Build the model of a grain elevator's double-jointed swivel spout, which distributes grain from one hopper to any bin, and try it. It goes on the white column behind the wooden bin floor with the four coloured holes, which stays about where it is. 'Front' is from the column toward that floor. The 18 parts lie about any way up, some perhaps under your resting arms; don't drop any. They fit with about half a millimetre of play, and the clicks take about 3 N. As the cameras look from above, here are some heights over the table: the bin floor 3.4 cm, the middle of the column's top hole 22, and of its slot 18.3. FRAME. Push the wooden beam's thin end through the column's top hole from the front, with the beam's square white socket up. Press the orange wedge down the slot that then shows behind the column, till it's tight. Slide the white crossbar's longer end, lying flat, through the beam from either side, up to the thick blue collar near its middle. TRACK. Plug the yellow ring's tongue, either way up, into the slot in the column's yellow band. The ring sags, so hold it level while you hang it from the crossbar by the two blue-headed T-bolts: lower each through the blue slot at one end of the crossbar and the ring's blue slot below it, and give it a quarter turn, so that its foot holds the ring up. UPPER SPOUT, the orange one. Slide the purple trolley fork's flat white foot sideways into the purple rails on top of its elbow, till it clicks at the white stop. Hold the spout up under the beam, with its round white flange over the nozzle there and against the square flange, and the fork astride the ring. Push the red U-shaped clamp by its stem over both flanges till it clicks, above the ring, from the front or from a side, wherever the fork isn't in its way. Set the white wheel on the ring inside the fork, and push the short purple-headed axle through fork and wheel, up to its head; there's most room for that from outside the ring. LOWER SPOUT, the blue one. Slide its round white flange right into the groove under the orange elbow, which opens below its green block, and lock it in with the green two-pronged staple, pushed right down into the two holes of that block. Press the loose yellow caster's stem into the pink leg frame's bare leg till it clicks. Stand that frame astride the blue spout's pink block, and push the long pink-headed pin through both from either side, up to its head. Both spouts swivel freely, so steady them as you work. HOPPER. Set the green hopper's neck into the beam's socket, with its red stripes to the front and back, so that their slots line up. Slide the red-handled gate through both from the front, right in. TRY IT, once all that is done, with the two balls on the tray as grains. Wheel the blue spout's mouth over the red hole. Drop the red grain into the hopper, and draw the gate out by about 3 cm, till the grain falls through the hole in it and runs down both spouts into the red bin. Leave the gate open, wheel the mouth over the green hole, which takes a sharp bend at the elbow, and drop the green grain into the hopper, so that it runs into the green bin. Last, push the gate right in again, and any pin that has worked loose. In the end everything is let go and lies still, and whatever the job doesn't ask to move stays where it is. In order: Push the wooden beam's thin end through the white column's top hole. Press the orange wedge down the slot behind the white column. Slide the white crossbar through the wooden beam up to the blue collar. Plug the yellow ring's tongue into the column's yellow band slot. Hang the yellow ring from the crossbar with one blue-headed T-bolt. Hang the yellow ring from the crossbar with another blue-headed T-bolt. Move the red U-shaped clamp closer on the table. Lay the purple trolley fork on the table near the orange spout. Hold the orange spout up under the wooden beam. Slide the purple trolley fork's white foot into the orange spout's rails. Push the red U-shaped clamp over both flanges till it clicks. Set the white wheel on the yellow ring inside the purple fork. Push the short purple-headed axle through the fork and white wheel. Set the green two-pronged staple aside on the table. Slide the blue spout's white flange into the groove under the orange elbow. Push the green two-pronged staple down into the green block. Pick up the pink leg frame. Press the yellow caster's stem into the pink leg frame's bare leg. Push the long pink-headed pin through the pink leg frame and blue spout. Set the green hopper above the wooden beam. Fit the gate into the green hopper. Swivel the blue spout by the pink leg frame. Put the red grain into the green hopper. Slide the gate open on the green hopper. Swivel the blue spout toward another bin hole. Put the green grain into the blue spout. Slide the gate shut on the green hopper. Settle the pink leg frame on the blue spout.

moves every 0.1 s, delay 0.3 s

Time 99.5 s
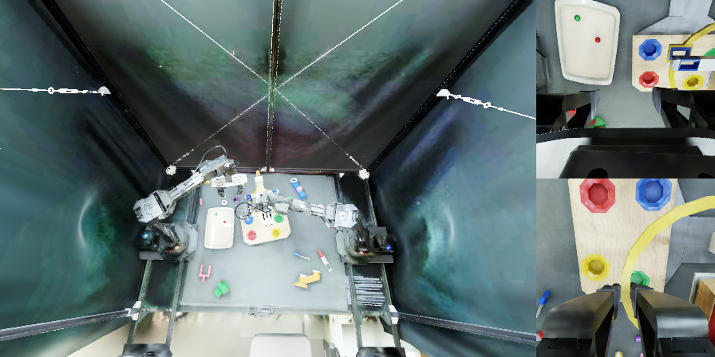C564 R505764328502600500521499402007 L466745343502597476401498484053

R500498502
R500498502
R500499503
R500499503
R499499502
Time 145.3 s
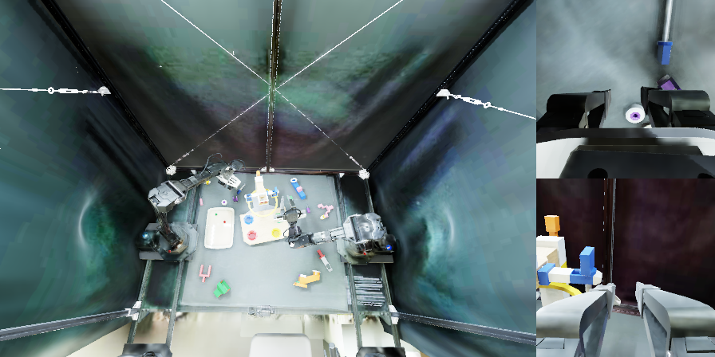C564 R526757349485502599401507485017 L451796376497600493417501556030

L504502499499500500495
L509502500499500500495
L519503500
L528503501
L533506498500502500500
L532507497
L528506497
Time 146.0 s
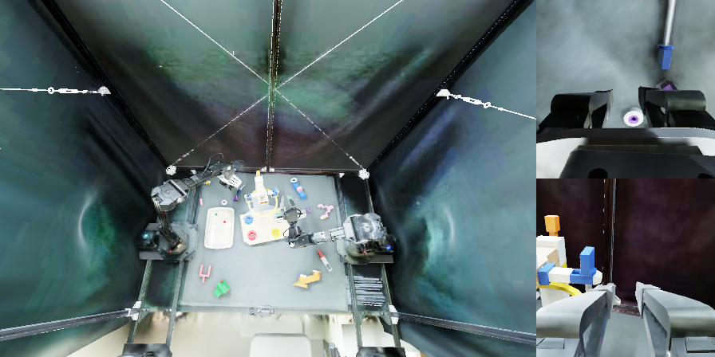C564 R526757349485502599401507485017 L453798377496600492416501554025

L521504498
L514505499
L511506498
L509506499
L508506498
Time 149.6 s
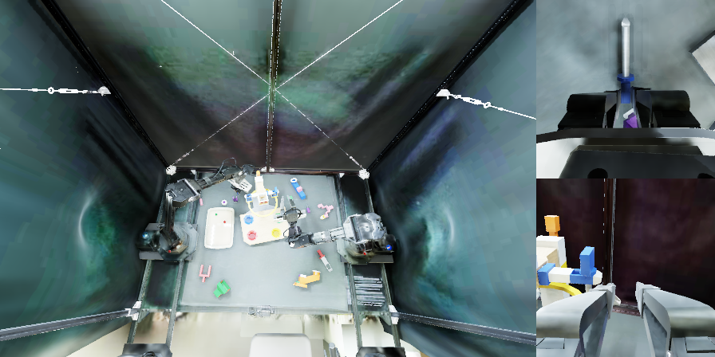C564 R526757349485501599401507485017 L464807375495600491417501556009

R524501488 L505451505504504497492
R519502492 L505449504505506497492
R514503496 L505454502505507497492
R509503497 L504454503508510496492
R505502499 L503452505510512496492
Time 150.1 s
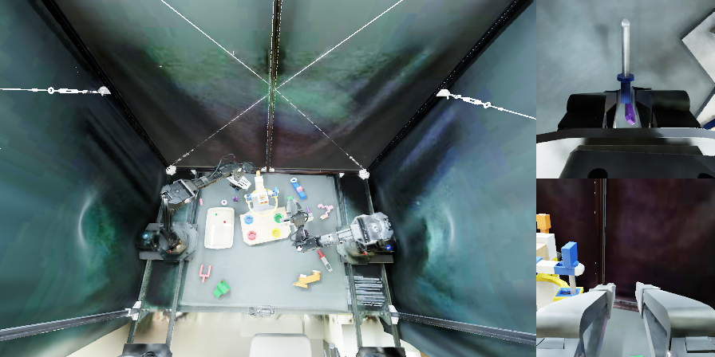C564 R534757344484502599401507484017 L463796374494599491418500557009

R502502499 L502457505510511496492
R502503500 L502461507512513496492
R501502500 L501465509514516497492
R501502500 L500467511516518497492
R501502499 L499472510516519498492
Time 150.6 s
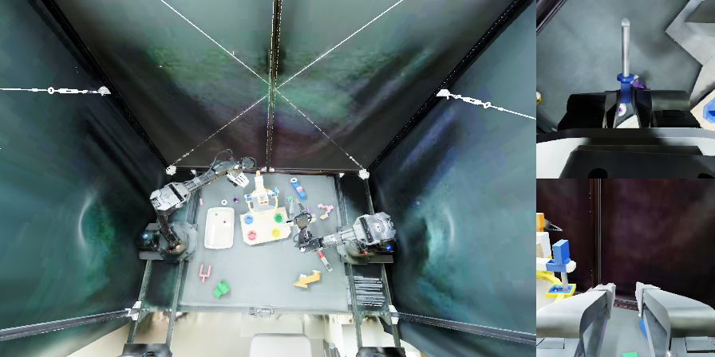C564 R536757344485502599401507484017 L463778375497600503429496570009

L500477511516519499492
L501482511516518500492
L501484511516518500492
L502483510516518500492
L502482510516519501492
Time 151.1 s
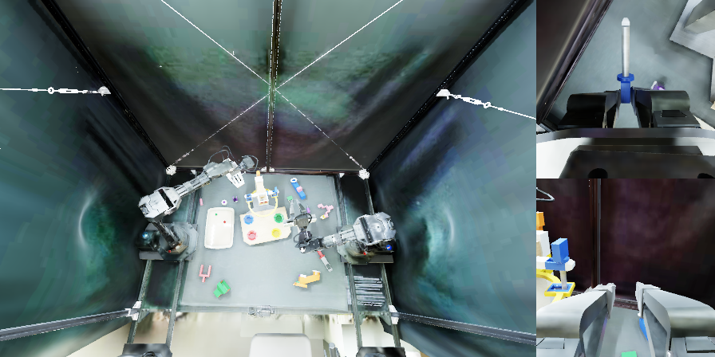C564 R537757343485502599401507484017 L462769378502597523448481584009

L503482510516519501492
L505482508515519501492
L505481508516518502492
L506481505516518502492
L507480504516518502492
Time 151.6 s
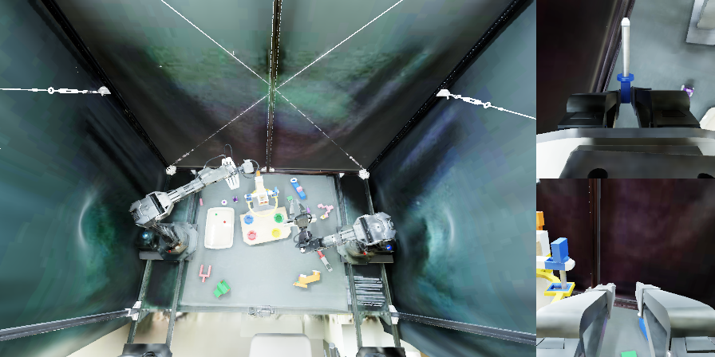C564 R537757343485502599401507485017 L462764382509590542474461588009

L507481503515518502492
L507482503515519503492
L508482501515519503492
L509481499515518503492
L510481497515518504492
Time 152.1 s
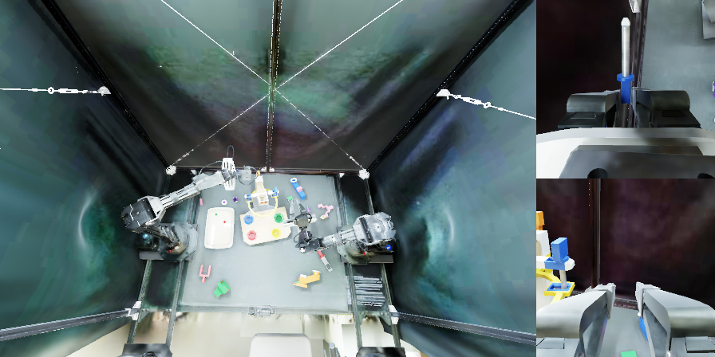C564 R537757343485502599401507485017 L463757384519580557499442581009

L509482496515518504492
L509483495514517504492
L508486495513515503492
L508488495511512502492
L506493497506507501492
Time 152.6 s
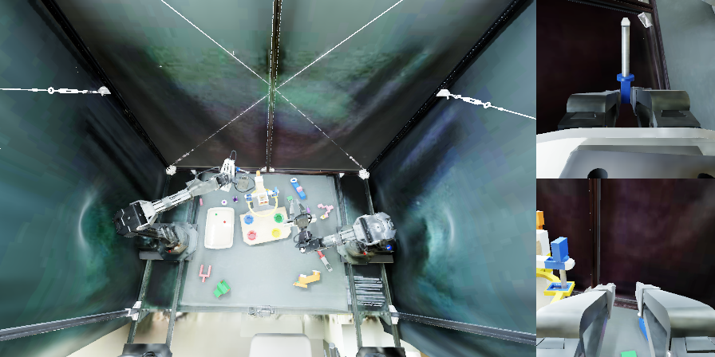C564 R537757343485502599401507485017 L465750384531568566524427564009

L506494497505506501492
L505495497505506502492
L506494496506507502492
L506493496506507501492
L506494496506508501492
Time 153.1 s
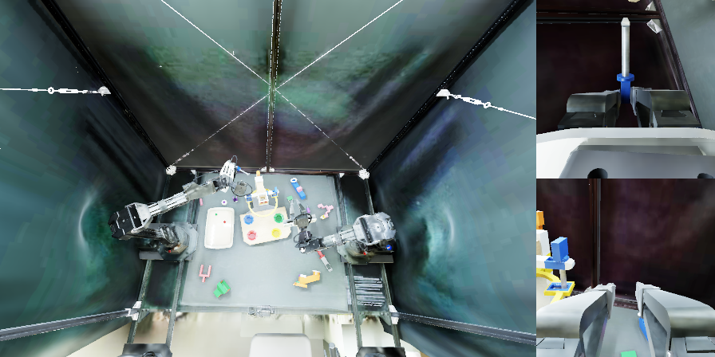C564 R537757343485502599401507485017 L466746382538561570535421550009

L506495496504506501492
L504497498503504501492
L504499499
L504499499
L503500499
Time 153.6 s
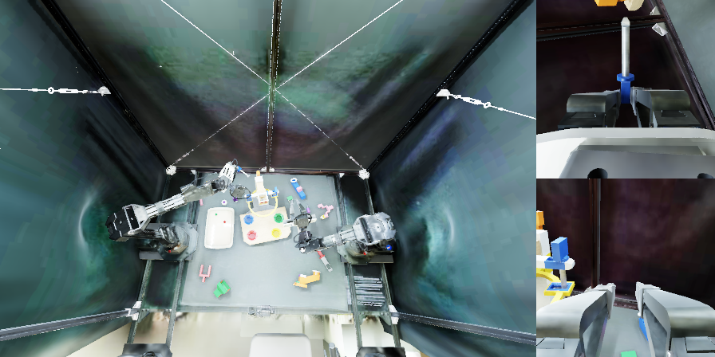C564 R537757343485502599401507485017 L467744381543557570541418541009

L503500499
L503499500
hold
hold
hold
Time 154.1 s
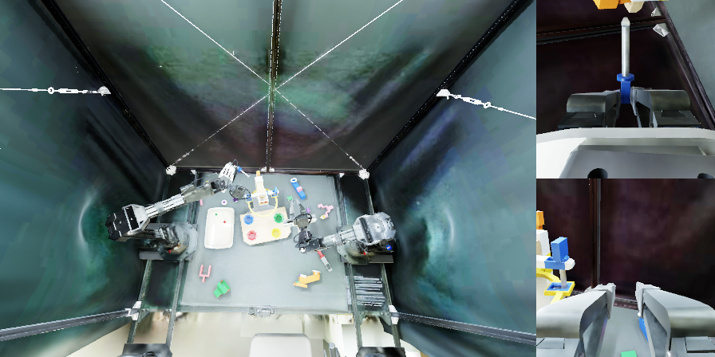C564 R537757343485502599401507485017 L468744381544556570541418539009

R500500501499499500500 L504496495505506502492
L507491491510512504492
L508488486513515504492
R501499501 L507486484514516504492
L507488483515517505492
L506489482515517505492
L505489481515516505492
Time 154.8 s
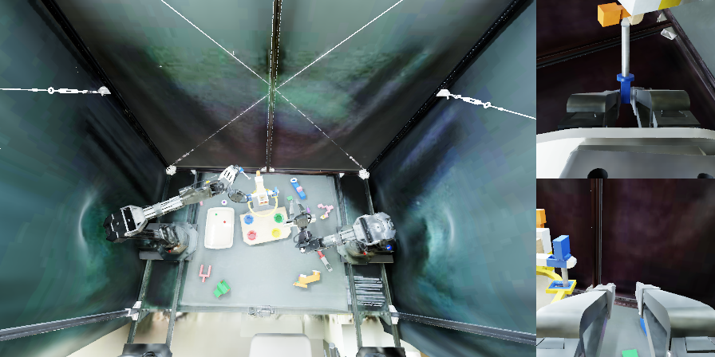C564 R536758343484503599402507484017 L470741378552550570550416523009

L505491480514516505492
L506493479515516505492
L506494479514516505492
L506497479514516506492
L506499479514516506492
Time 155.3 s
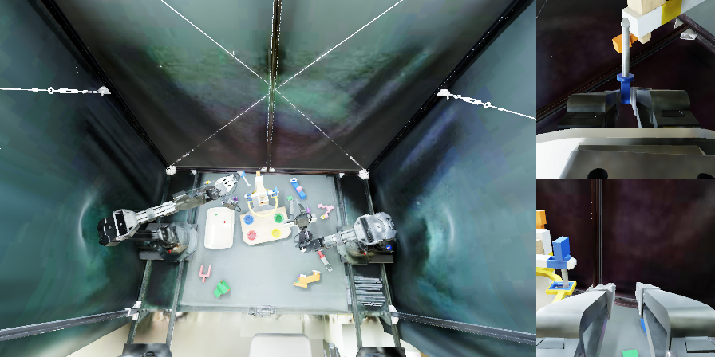C564 R536757343484503599402507483017 L473736370566538565558419489009

L506502481514516506492
L508503482514516506492
L507503484514516505492
L507504486514515505492
L506504490515514504492
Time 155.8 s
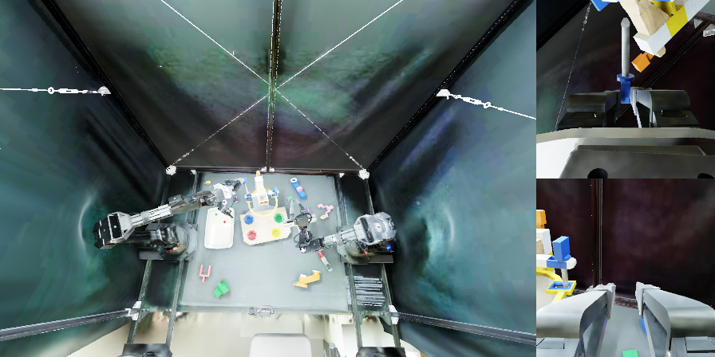C564 R536757343483503599402507483017 L477734361578531554558432455009

L506505493515514504492
L504504495516513502492
L505505497515512501492
L504503498514511499492
L503502498515510499492
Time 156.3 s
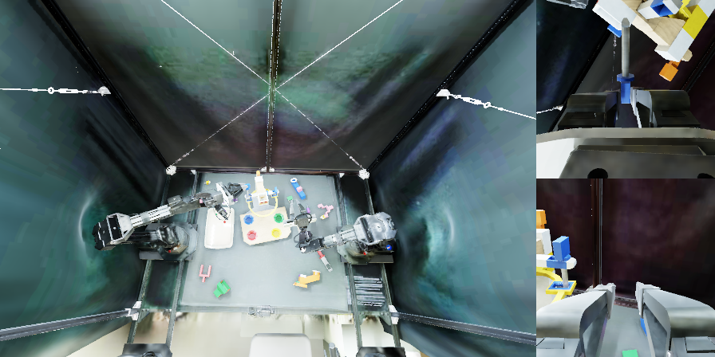C564 R536757343483503599402507483017 L481733354589524539546451426009

L502500500517509498492
L501499501517508497492
L499497502517507496492
L497496503517506495492
L496499504516504495492
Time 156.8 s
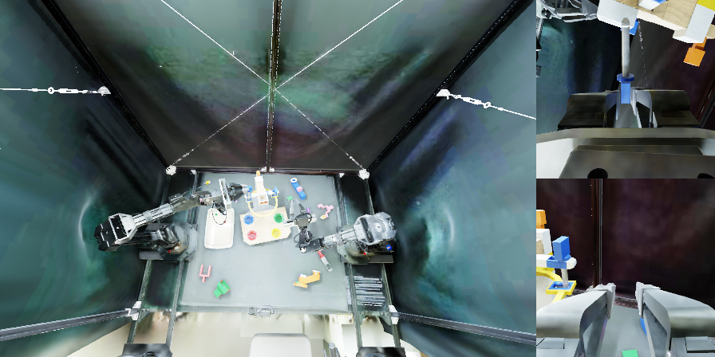C564 R536757343483503599402507483017 L483731351595513527529476408009

L496504504513503495492
L497509505506501497492
L498512505
L498512507
L498512507
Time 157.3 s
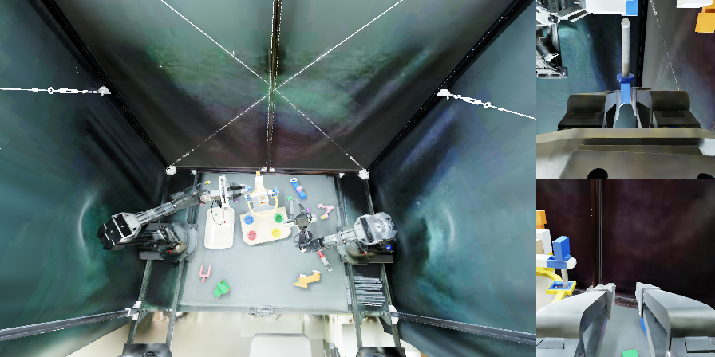C564 R536757343483503599402507483017 L483729350598500519519501402009

L498512507
L498511507499498500492
L498510507
L498507507
L498506507
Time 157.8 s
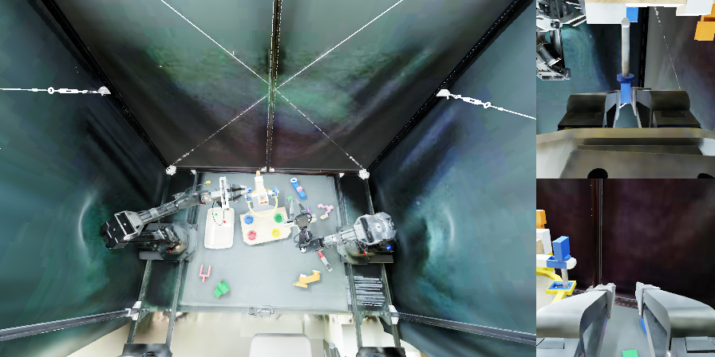C564 R536757343483503599402507483017 L483732350598498518518502402009

L498505506
L498505506
L498506506
L499503505
L499502503
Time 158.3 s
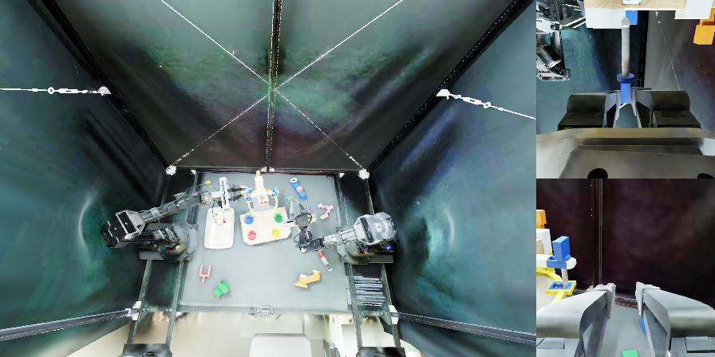C564 R536757343483503599402507483017 L482733350598498518518502402009

hold
hold
hold
hold
hold
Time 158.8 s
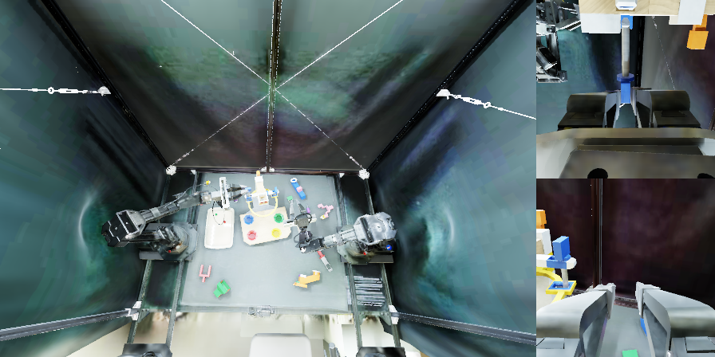C564 R536757343483503599402507483017 L482734352598499520520501402009

L500500499
L499500497
L499500497
L500499498
L500500498
L500502498
L500503497
L501503498
L501503498
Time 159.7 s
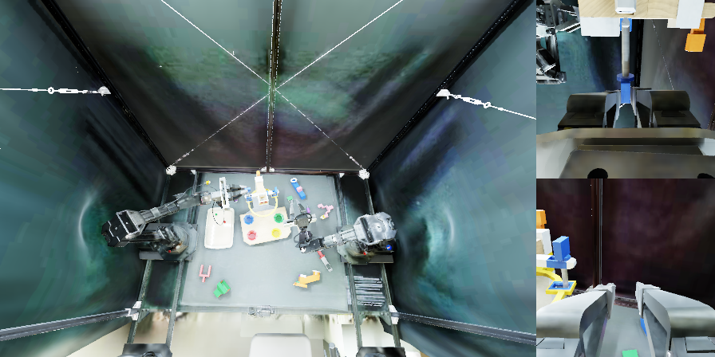C564 R536757343483503599402507483017 L482735352598499520520501402009

L501504498
L501504498
L501503497
L501503498
L501504498
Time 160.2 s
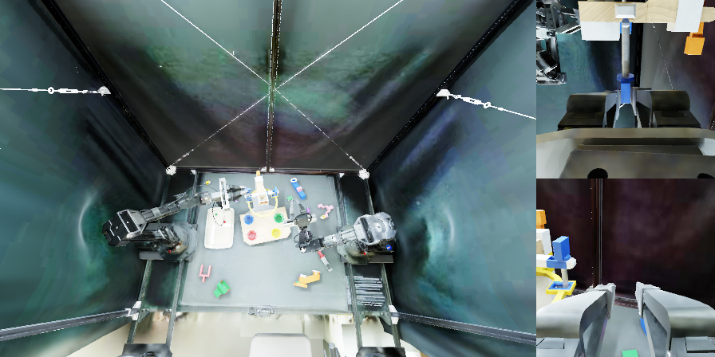C564 R536757343484503599402507483017 L481736352598499521521501402009

L501504498
L501504497
L501504497
L501505497
L501505498
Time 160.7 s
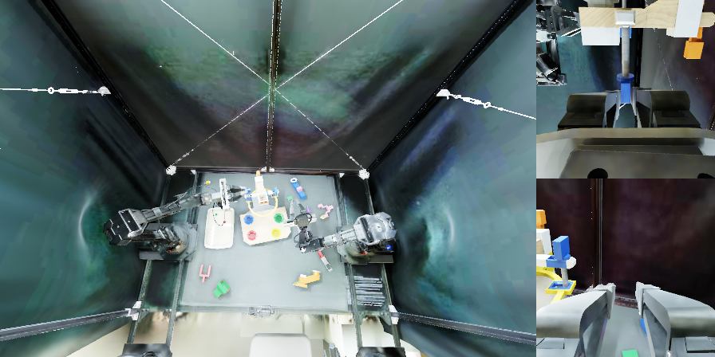C564 R536757343484503599402507483017 L481738352598499521521501402009

L501506497
L501507498
L501507498
L502508498
L501509498
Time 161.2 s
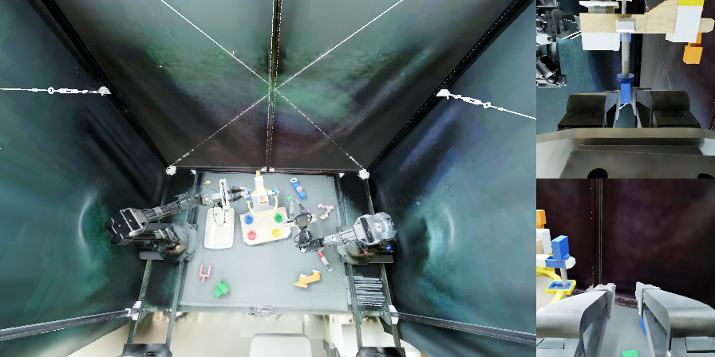C564 R536757343484503599402507483017 L481739352598499521521501402009

L501505498
L501506497
L501507498
L501506498
L501506498
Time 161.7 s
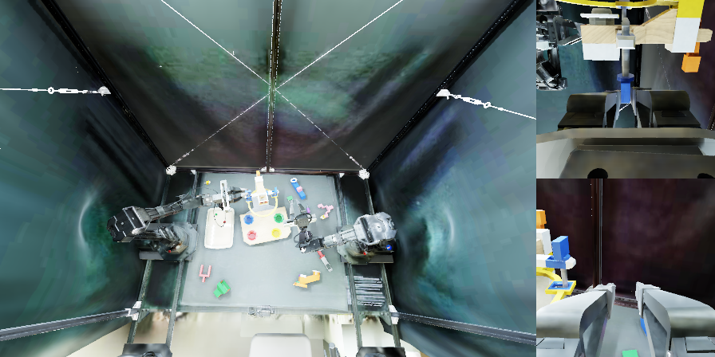C564 R536757343483503599402507483017 L482742352598499521521501402009

L501507498
L501505497
L500506498
L501508498
L501506498
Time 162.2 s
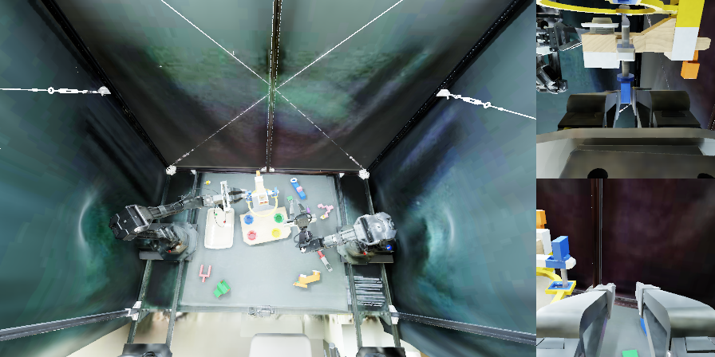C564 R536757343483503599402507483017 L482745352598499521521501402009

L501505498
L500506498
L500507498
L500505498
L500504498
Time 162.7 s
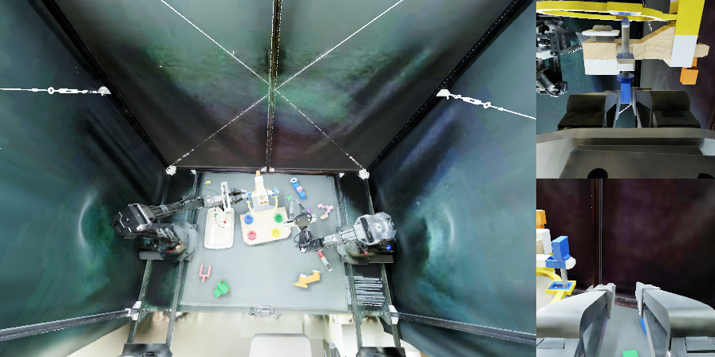C564 R536757343483503599402507483017 L482747352598499520520501402009

L501504498
L501504498
L501505498
L500506498
L501507498
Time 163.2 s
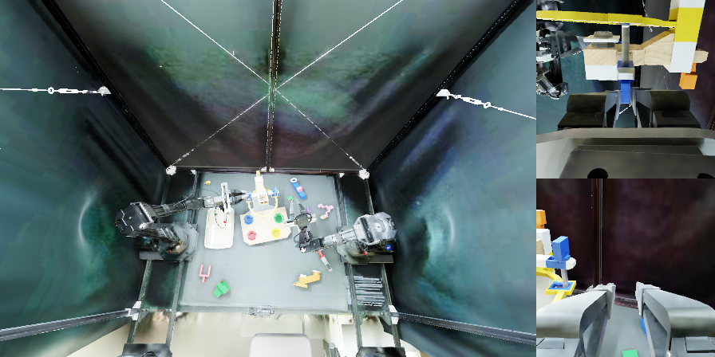C564 R536757343483503599402507483017 L482749352598498520520501402009

L501508498
L500507498
L500506498
L500506498
L500507499
